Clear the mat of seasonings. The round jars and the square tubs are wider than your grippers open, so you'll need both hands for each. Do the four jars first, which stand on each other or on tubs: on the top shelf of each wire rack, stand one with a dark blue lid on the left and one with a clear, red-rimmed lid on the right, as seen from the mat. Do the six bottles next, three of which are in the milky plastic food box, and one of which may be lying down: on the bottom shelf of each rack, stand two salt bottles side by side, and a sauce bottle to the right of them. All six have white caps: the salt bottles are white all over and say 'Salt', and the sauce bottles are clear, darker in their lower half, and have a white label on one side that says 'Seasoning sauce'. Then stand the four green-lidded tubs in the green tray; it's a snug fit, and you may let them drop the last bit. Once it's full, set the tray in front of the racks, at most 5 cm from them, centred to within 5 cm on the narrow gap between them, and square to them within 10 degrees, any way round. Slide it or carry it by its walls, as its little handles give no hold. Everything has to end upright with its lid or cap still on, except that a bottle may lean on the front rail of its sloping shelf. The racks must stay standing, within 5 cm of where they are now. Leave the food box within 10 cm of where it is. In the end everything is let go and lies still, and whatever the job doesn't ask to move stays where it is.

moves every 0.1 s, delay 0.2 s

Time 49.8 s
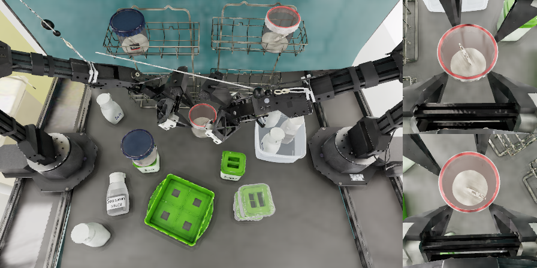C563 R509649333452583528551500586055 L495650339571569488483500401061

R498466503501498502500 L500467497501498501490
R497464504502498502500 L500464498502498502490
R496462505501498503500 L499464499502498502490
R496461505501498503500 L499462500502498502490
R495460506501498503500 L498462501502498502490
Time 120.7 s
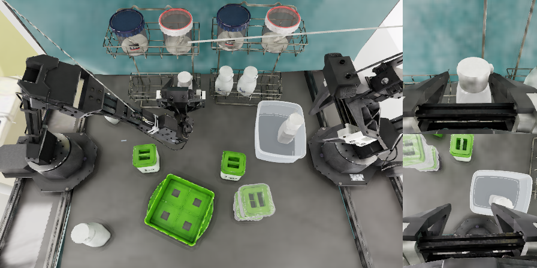C563 R565613309457590499499500600062 L485643374500496600600502500059

L500472477502500498500
L500471472
L495473469501498499500
L489475468499496498500
L478482472497493498500
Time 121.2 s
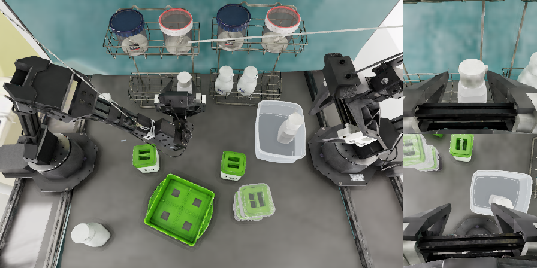C563 R565613309457590499499500600062 L485639366500496600600501500059

L469488477496491499500
L468490483497491499500
L465492488498493499500
L462494490498494499500
L459495491498494499500
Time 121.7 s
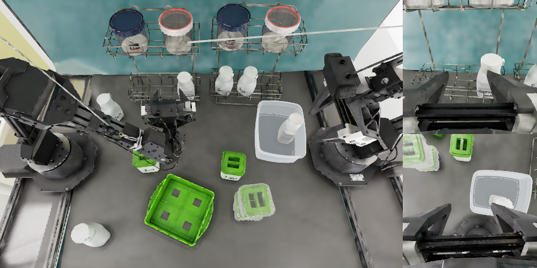C563 R565613309457590499499500600062 L473636354488502599599501512059

L473494495500496499500
L473495496500497499500
L467496496500497499500
L460497495500497499500
L473497497
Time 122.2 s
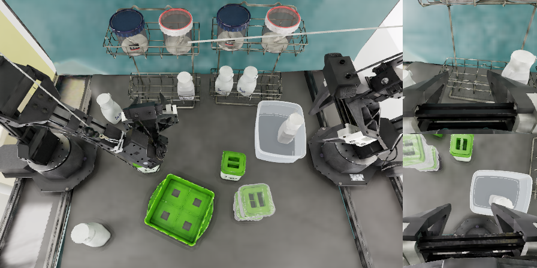C563 R565613309457590499499500600062 L459637351482506598598501518059

L472498498500498500500
L466499498500497500500
L462500497499497500500
L461502498499496499500
L464503498498496499500
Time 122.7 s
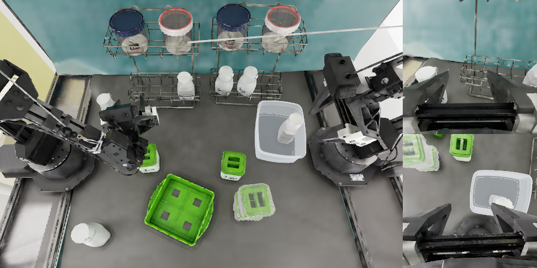C563 R565613309457590499499500600062 L443638349477509597597501523059

L468503499498496499500
L476502500499497500500
L482502501499497500500
L485502501499497500500
L487502502499497499500
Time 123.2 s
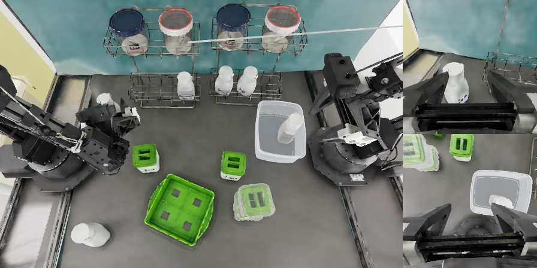C563 R565613309457590499499500600062 L429640348471513595596500529059

L489502502500497500500
L491501502
L491500503500498500500
L492500502
L492501502500498500500
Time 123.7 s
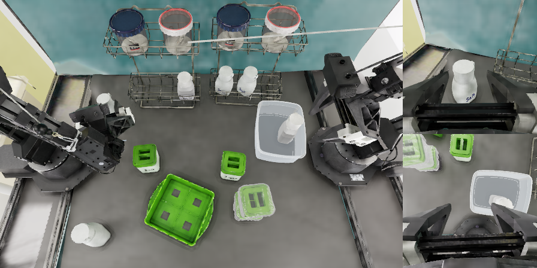C563 R565613309457590499499500600062 L425642348468516593595500533059

L494499502
L496498503
L498498503
L499497503
L500497502
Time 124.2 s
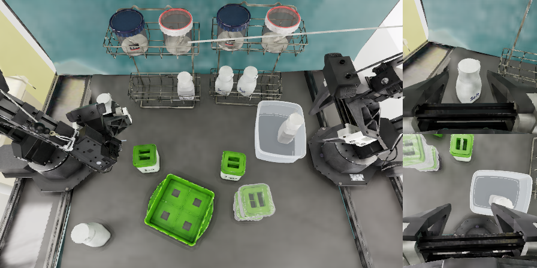C563 R565613309457590499499500600062 L423643347467518593594499534059

L500497502
L499497502
L499498502
hold
hold
hold
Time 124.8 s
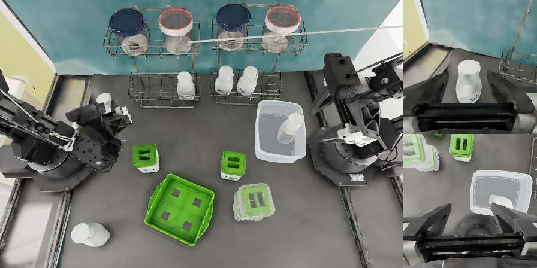C563 R565613309457590499499500600062 L423643348466516593594499534059

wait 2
L497509505500499502500
L494519510501499504500
L493523514501499503500
L494522515
L494517517
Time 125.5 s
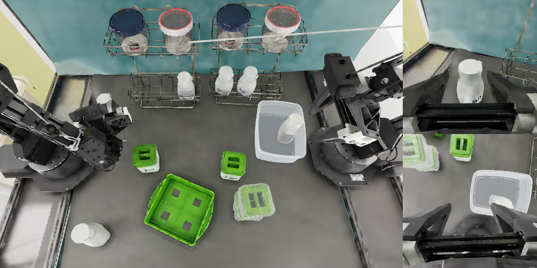C563 R565613309457590499499500600062 L421646350465515593594501535059

L494513518
L493509517
L494506515
L496503509499500501468
L498502504499500501468
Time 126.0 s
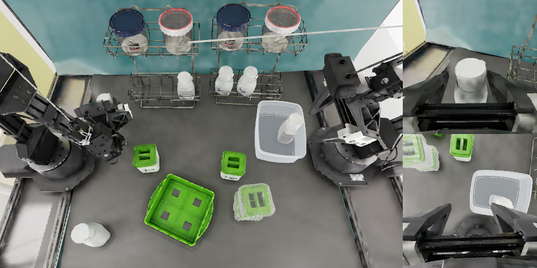C563 R565613309457590499499500600062 L419652358465515592594502535059

L499502501500500500480
L499502500500500500490
L499501500500500500490
L499501499500500500490
L500490499500500498490
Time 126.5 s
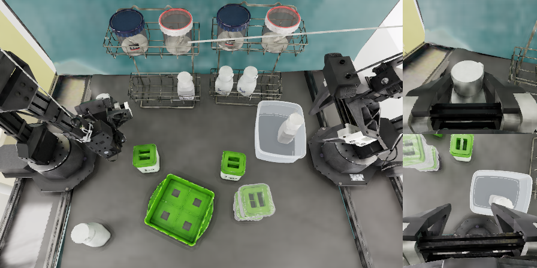C563 R565613309457590499499500600062 L418652359465515592594503535038

L503479498499499497490
L503466499
L503460499
L504472499
L504486499
L505495499
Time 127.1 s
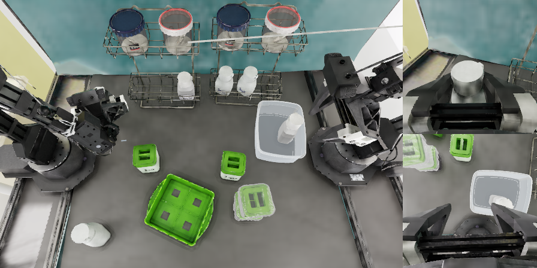C563 R565613309457590499499500600062 L418641359464516592593502536038

L505496499
L505496499
L505496499
L505498500
L503499500
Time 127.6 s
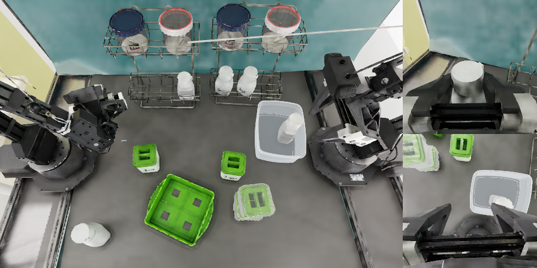C563 R565613309457590499499500600062 L418640359464516592593501537038

L502499500
hold
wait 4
L513491497501507500490
L526482494502513500490
L536481491503515500490
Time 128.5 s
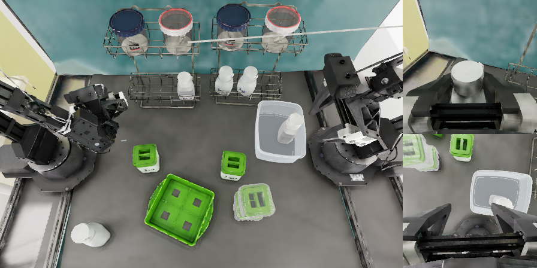C563 R565613309457590499499500600062 L420639359465516593594501535038

L540484491502513500490
L540487492502511501490
L541487497502511500490
L541487502502512500490
L531491504501510500490
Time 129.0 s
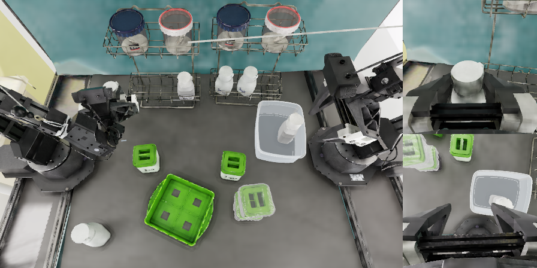C563 R565613309457590499499500600062 L436632356485512598599502515038

L523491513501508499490
L519490522501507498490
L513493534501505498490
L509495540501503498490
L505498532
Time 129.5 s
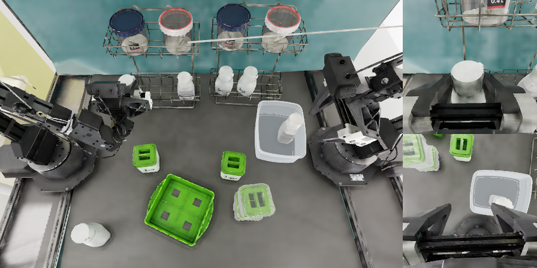C563 R565613309457590499499500600062 L447629360498511599600501502038

L503501531
L504504533500501500490
L502503526
L499510519500500500490
L500517513500501501490
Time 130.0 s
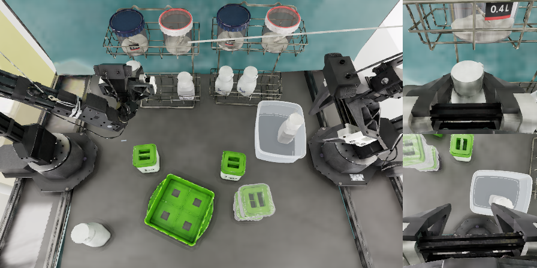C563 R565613309457590499499500600062 L448629374499511599600502500038

L499515510
L497516506
L497516501499500499490
L498515499
L498512497
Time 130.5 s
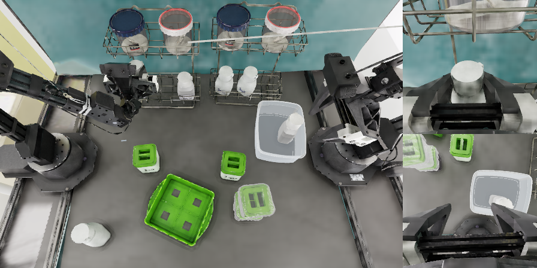C563 R565613309457590499499500600062 L449635379500511599600502500038

L497511497
L498510496500499500490
L498509496
L498509497
L499509498500500499490
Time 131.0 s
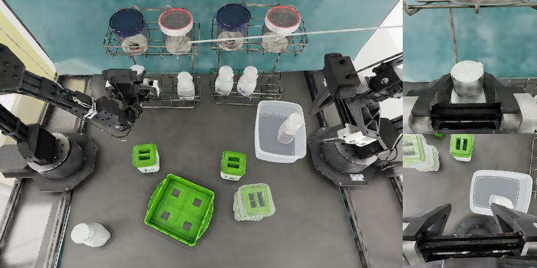C563 R565613309457590499499500600062 L448639378500511599600502500038

L498509498
L499506498
L499503498
L498502498
L499502498
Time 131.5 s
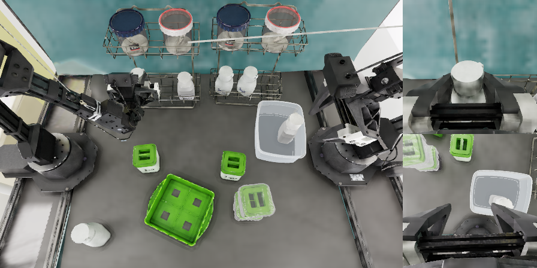C563 R565613309457590499499500600062 L448641377499510599600501501038

L499502499
L499501499
hold
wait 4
R500502500500500499500 L498503499499500501523
R501505500501500498500 L496505499499500502523
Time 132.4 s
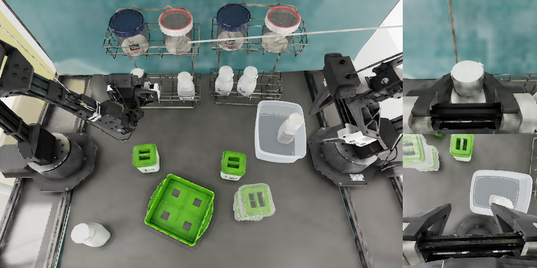C563 R565613309457590499499500600062 L448642377500510599600501500038

R501504501 L497503500500500501515
R501504500 L499499500
R502507502500505502500 L499495494
R502511504501510505500 L498491487500499499500
R502512504502513508500 L498486479
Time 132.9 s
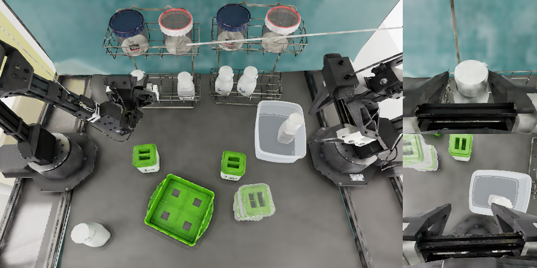C563 R565614310457590501501500600062 L447642376500511599600502500059

R502513505502515510500 L498484474
R503513506503515510500 L498487468500501501500
R502512507504515511500 L498489463499502501500
R502509505504509507500 L498494473
R501508505505508506500 L497498473500504501500
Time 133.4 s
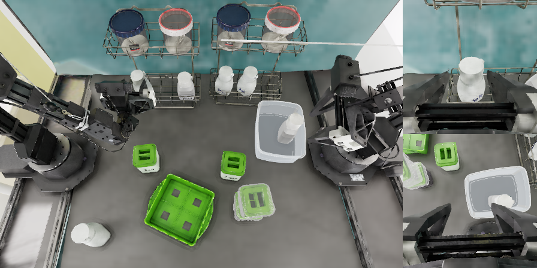C563 R566619312447583516529500596062 L447637363501511599600501499059

R502509507505511506500 L494502469500505501500
R502509505505510506500 L497503467500506501500
R502509506506510506500 L497503465499507500500
R501508507507512507500 L495502464499507500500
R501508507507511506500 L495502465499507501500
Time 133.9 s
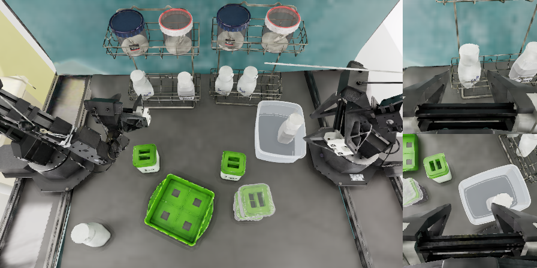C563 R567622314443577527542500591062 L446637351508512599600502492059

R502509506507510506500 L496502464499508501500
R502509508507511506500 L496501462499508500500
R502508507508511506500 L497501462499508500500
R502508507508511506500 L496501462499508500500
R502507507508511506500 L496500461499508500500
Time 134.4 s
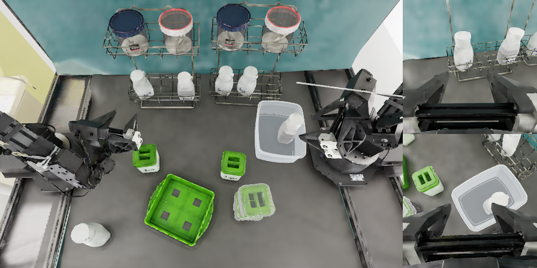C563 R567625316442569542559500581062 L445637334521514597598502479059

R502507507508511506500 L497500459498509500500
R502507507508511505500 L496500458498510501500
R502507507509511505500 L496500458498511501500
R502507508509511505500 L495499458499511502500
R502504506507507503500 L497499472500507501500
